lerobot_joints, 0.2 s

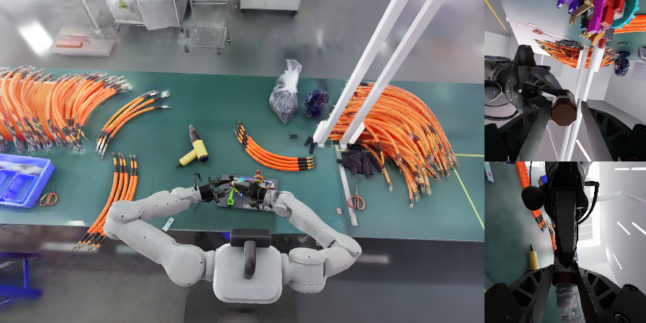R joints -65 -41 37 -112 -32 -17 5, 399 66 248, 37 92 -9, 21 0 98, 26. L joints -15 -27 59 -107 87 37 32, 399 76 249, 37 -93 -7, 90 38 -21, 39. Camera -104 26 1395, 48 0 -88, 3 -100 1
{"right_j1.pos": -65.2, "right_j2.pos": -40.8, "right_j3.pos": 36.9, "right_j4.pos": -111.9, "right_j5.pos": -31.9, "right_j6.pos": -17.2, "right_j7.pos": 5.1, "right_grip.pos": 31, "left_j1.pos": -14.5, "left_j2.pos": -26.6, "left_j3.pos": 59.1, "left_j4.pos": -107.2, "left_j5.pos": 86.5, "left_j6.pos": 36.9, "left_j7.pos": 32.0, "left_grip.pos": 48}

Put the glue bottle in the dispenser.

{"right_j1.pos": -65.2, "right_j2.pos": -40.8, "right_j3.pos": 36.9, "right_j4.pos": -111.9, "right_j5.pos": -31.9, "right_j6.pos": -17.2, "right_j7.pos": 5.1, "right_grip.pos": 0, "left_j1.pos": -14.3, "left_j2.pos": -27.2, "left_j3.pos": 58.8, "left_j4.pos": -107.1, "left_j5.pos": 86.4, "left_j6.pos": 37.0, "left_j7.pos": 31.6, "left_grip.pos": 46}
